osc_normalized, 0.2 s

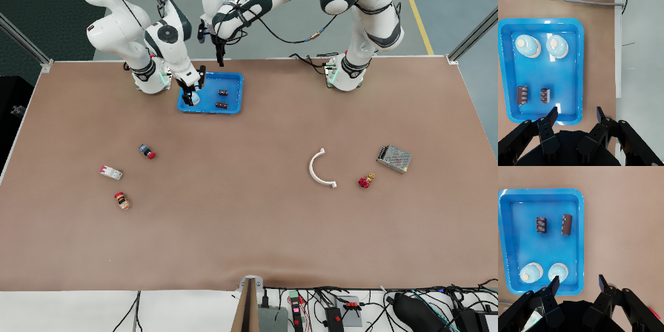R 176 -267 130, 0 0 -100, 100 -3 0, 80. L -58 -131 130, 0 0 -100, -100 4 0, 80. Camera 869 19 1051, -35 -1 -94, 0 100 -2

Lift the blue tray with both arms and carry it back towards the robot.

done
